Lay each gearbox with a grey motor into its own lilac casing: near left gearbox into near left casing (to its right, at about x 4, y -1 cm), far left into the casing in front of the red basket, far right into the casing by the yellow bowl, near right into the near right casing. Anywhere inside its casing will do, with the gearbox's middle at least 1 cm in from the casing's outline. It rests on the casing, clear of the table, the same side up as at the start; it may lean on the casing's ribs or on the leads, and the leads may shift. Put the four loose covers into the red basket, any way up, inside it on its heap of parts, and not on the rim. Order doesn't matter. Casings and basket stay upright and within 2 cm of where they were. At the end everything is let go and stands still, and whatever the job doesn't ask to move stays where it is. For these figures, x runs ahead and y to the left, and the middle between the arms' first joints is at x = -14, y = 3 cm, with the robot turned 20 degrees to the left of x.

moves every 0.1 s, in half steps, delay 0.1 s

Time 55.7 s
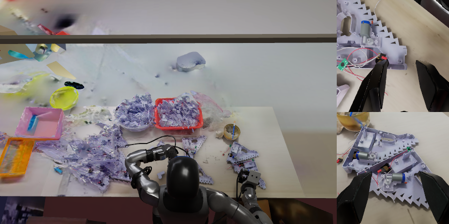C557 R604757318532546583594498465058e585703251 L512763318535582456422500437035e454722323

L472504498500494500500
L472504498501488502500
L468504500501482502500
L477504499501484502500
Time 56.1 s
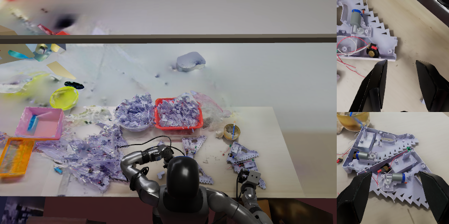C557 R604757318532546583594498465058e585703251 L506763319536583458425499434035e449721320

L479504498500476500500
L479504498499468503500
L475504500499460503500
L479502498499460503500e472498465
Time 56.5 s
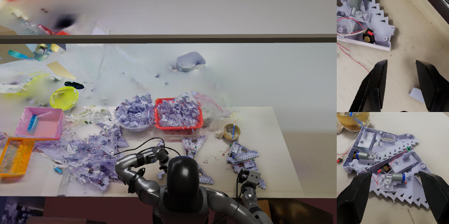C557 R604757318532546583594498465058e585703251 L501763319541584465437499423035e443719315

L479504498499458503500e474498464
L481502500501458504500
L480502502501458504505
L479504498499458504505
